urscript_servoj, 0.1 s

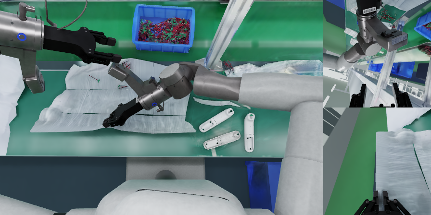R joints 83 19 -108 -93 110 24 28, 247 191 182, -42 83 -36, 69 4 -72, 9. L joints -120 68 102 -99 90 -52 54, 383 129 406, 9 -83 -55, 88 33 -35, 51. Camera 152 13 854, 21 1 -98, 1 -100 -1
servoj([1.4515, 0.3384, -1.8852, -1.6261, 1.9199, 0.4243, 0.4803]) # right
rq_move(224) # right
servoj([-2.1020, 1.1792, 1.7834, -1.7267, 1.5713, -0.9134, 0.9348]) # left
rq_move(69) # left

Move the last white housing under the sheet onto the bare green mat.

servoj([1.4271, 0.3628, -1.8903, -1.7009, 1.8608, 0.3781, 0.4152]) # right
rq_move(255) # right
servoj([-2.1063, 1.2134, 1.7858, -1.6818, 1.5880, -0.9087, 0.9549]) # left
rq_move(67) # left
